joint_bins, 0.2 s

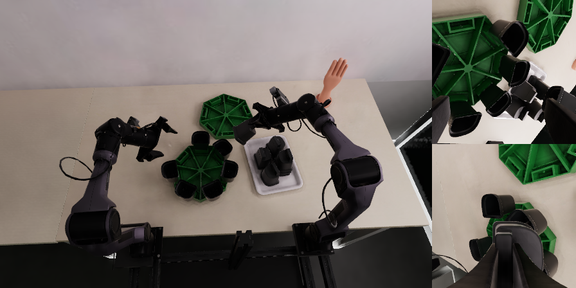R joints 11 101 -75 50 58 -1, 364 -94 232, 21 70 -69, -13 -68 -72, 11. L joints 1 74 -61 -34 67 -32, 281 212 239, 31 -52 -80, 60 -54 59, 90. Camera -178 41 1010, 50 0 -86, -1 -100 -1

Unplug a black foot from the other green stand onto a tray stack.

129 122 129 106 126 123 0 109 123 131 162 127 109 231
